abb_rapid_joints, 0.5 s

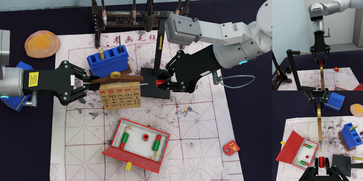R joints 96 43 -102 -88 60 24 49, 448 -24 219, 0 70 -72, 100 0 0, 13. L joints -94 56 120 -81 -84 -22 -61, 444 119 238, 2 -98 -21, -100 -2 -1, 8. Camera 164 52 808, 41 -3 -91, -6 -100 0
T_ROB_R: MoveAbsJ [95.5,42.7,-101.5,-88.1,60.4,23.7,48.9], vmax, fine, tool0;
T_ROB_R: g_MoveTo 13.5;
T_ROB_L: MoveAbsJ [-93.9,56.1,119.9,-80.7,-83.8,-21.5,-60.8], vmax, fine, tool0;
T_ROB_L: g_MoveTo 8.0;

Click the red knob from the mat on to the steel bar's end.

T_ROB_R: g_MoveTo 0.0;
T_ROB_L: MoveAbsJ [-93.4,54.7,119.8,-79.6,-84.0,-21.1,-61.0], vmax, fine, tool0;
T_ROB_L: g_MoveTo 0.0;
